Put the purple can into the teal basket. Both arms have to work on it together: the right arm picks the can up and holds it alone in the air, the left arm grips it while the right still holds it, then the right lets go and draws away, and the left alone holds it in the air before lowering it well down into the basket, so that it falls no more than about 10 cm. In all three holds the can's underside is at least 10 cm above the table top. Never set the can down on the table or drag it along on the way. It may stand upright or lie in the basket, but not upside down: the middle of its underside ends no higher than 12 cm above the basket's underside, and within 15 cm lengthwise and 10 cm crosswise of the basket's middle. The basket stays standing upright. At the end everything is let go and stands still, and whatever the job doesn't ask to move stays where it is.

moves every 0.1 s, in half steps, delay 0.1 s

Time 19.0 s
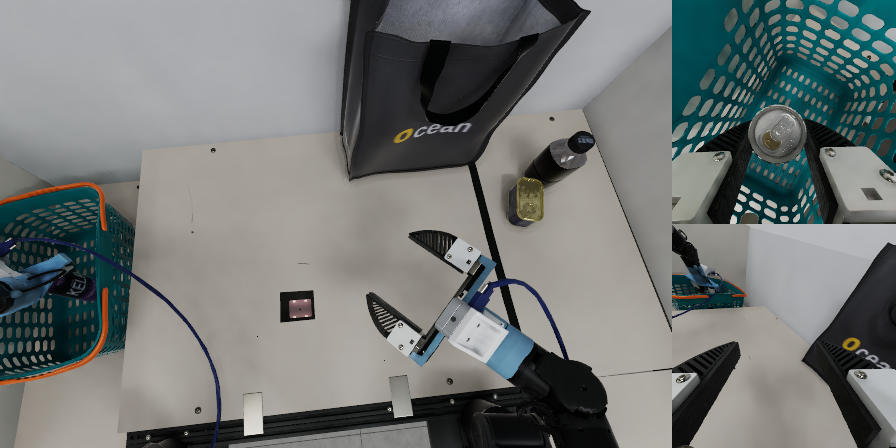C571 R523623275426522563556469577095 L352684281471590532572499569055

R502506501 L496504498498506504490
R502506501 L496500498498504504490
R502504501 L497498497
R502504501 L499496497
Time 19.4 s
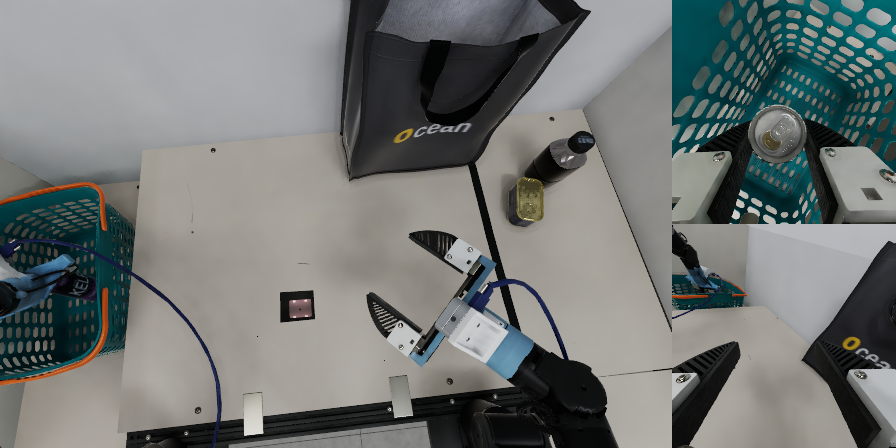C571 R523623275426522563556469577095 L352686281470590533572499569055

R501504503 L500496496497506503490
R501504503 L500496496497506503490
R502504501 L500496496497506503490
R504504502 L500496496497506503490
R502504501 L497496497497506503490
R502504501 L499496497
R502504501 L499496497
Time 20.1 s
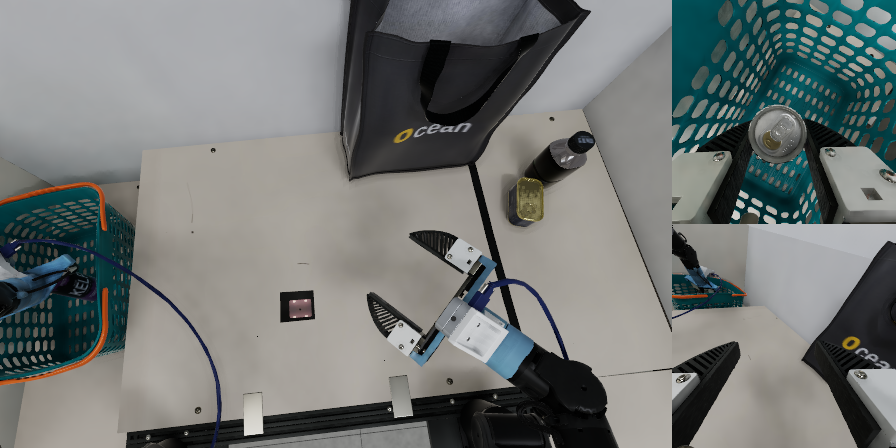C571 R524623275426522563556469577095 L352686281470590533573499569055

R502504501 L499496497
R502504501 L499496497
R502504501 L499496497499502502528
R502504501 L499496497499502502528
L499496497499502502523
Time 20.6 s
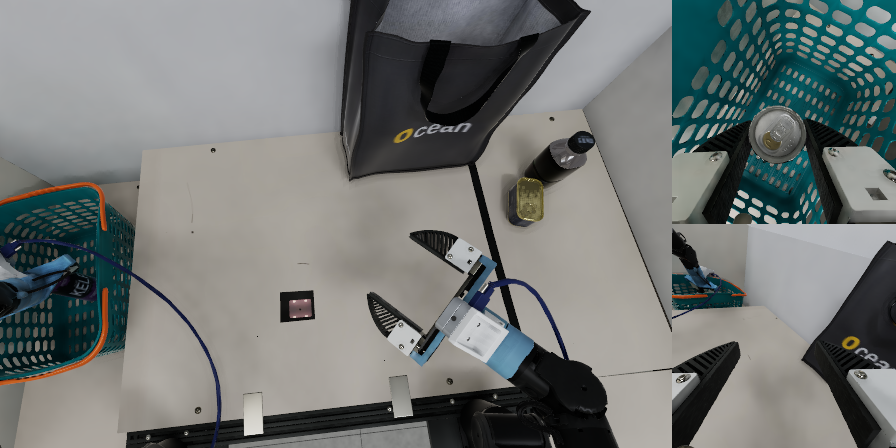C571 R524623275426522564556469576095 L352686281470590532573500568068

L499496497499502502505
L499480497
L498466499
L502424496
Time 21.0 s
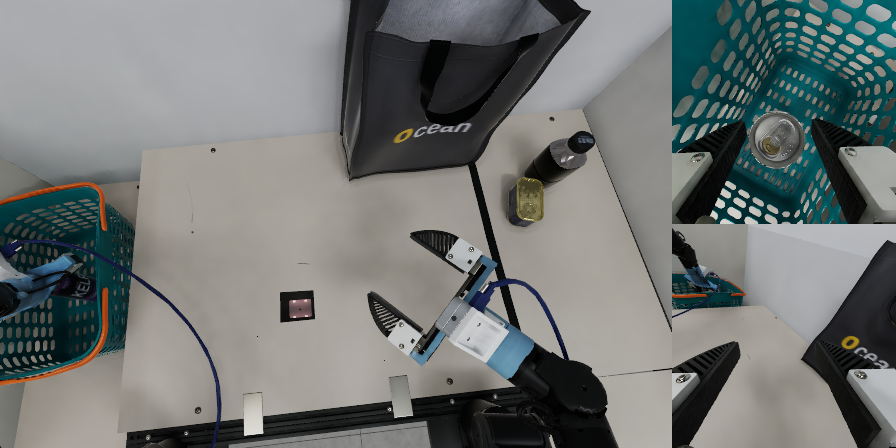C571 R524623276426522564557468576095 L352685281470590532573500568081

L502388496
L503358493
L510348487
L515368480
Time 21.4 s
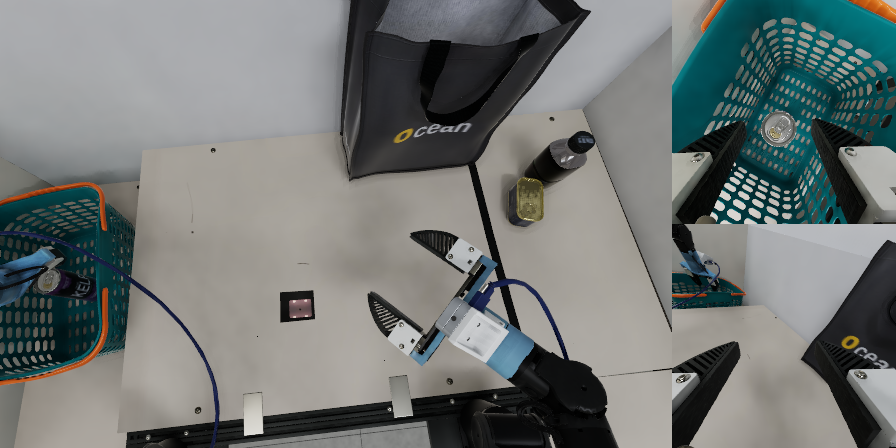C571 R524623276426522564556468576095 L353668280470590533575501567081

L518390477
L515426478
L509448482
L503470488
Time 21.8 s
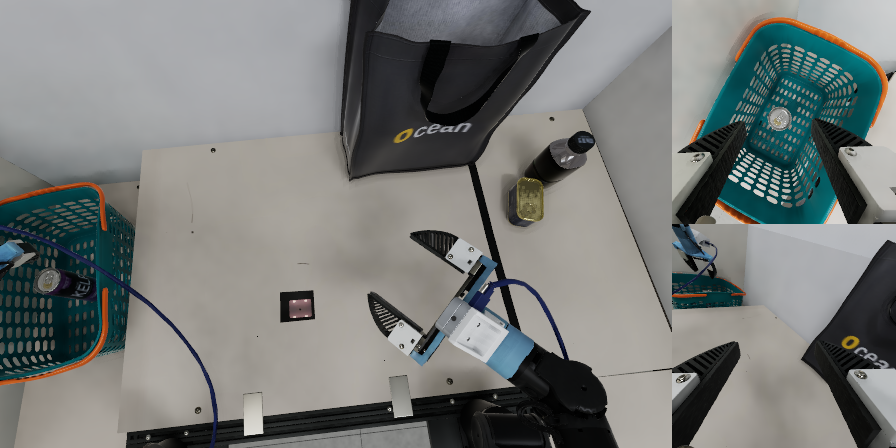C571 R524623276426522564556468576095 L356652278470590533575501566081

L499480493
L496486494
L495486496
L495486496
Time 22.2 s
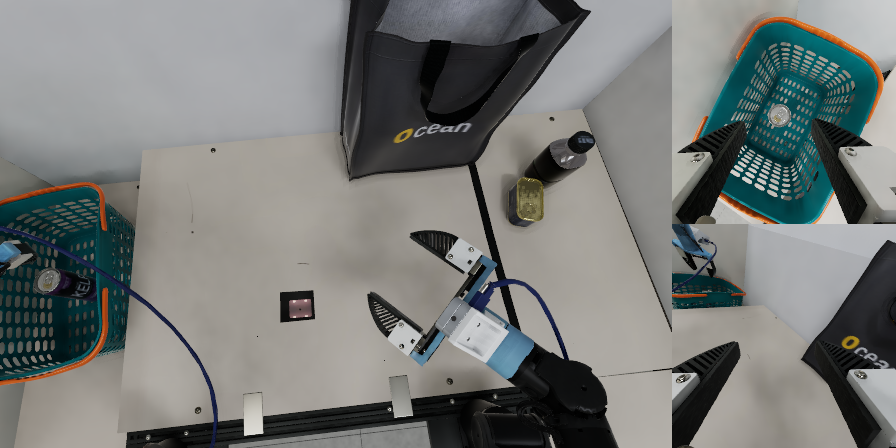C571 R524623276426522564556468576095 L356651277471590532575501566081

L495486496
L495486496
L495486496
L495486496
L494488498
L496492498
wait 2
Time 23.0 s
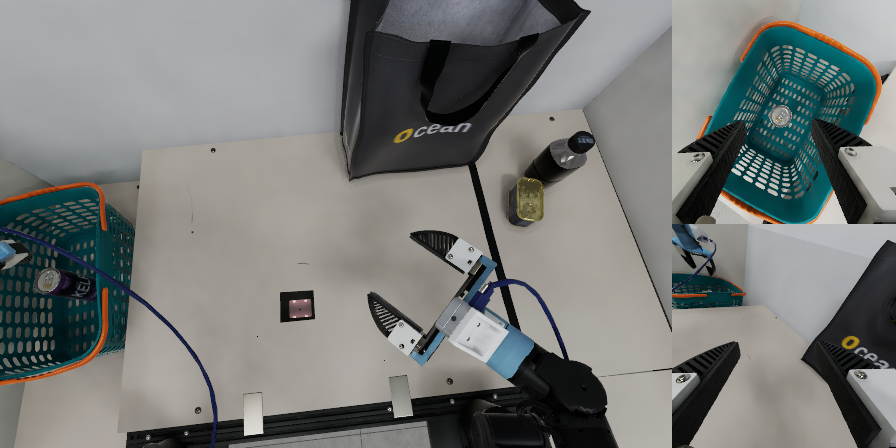C571 R524623276426522564556468576095 L356649277470590533574501567081

hold
hold
hold
hold
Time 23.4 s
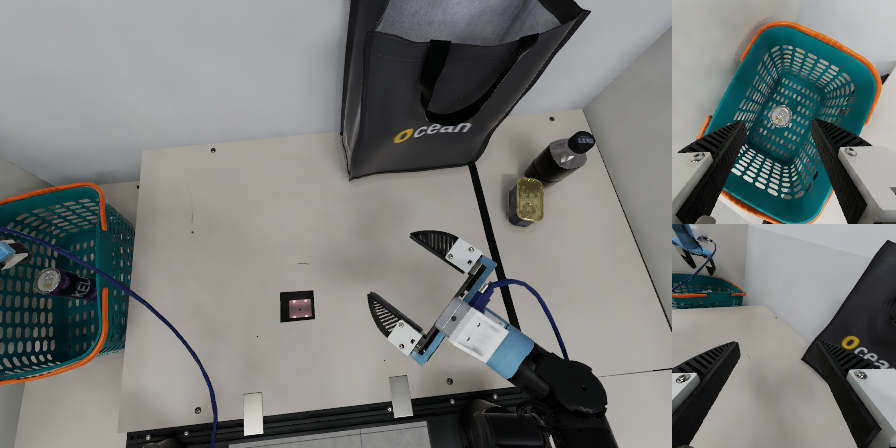C571 R524623276426522564556468576095 L356649277470590533574501567081

hold
hold
hold
hold
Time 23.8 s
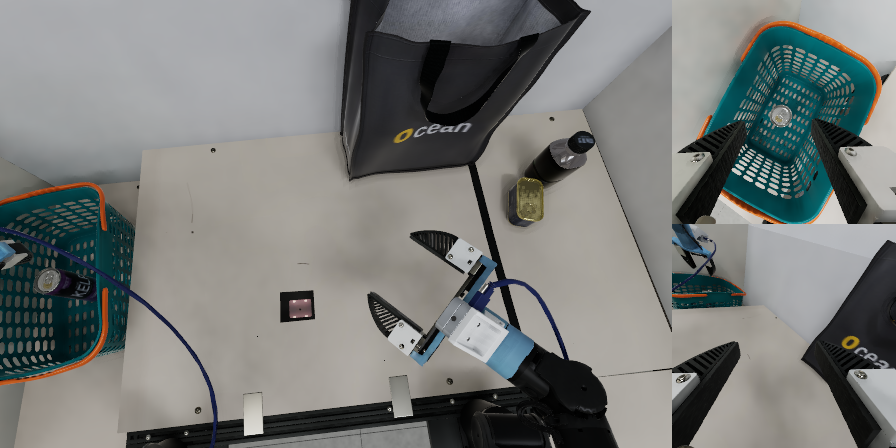C571 R524623276426522564556468576095 L356649277470590532574501567081

hold
hold
hold
hold
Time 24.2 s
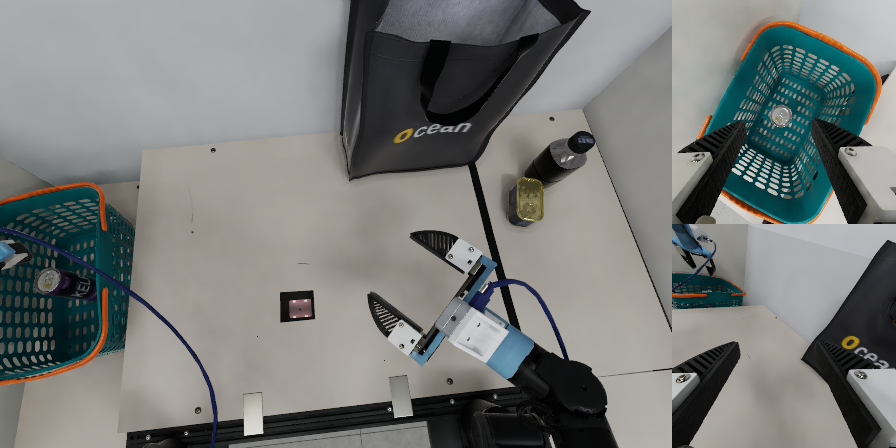C571 R524623276426522564556468576095 L356649277470590532574501567081

done
